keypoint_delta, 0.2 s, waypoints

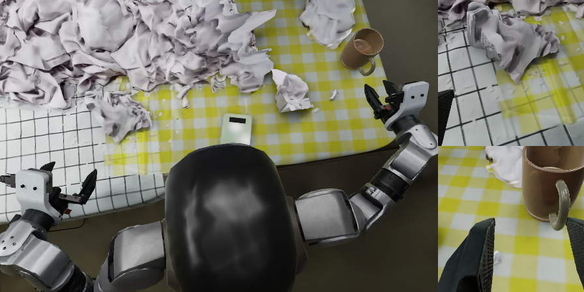R 366 632 268, -22 35 91, 97 4 22, 41. L -289 570 68, 14 57 81, 99 -1 -17, 82. Camera 755, 0 98 20, 100 0 0

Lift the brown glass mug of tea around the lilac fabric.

R506500510509501502501498498
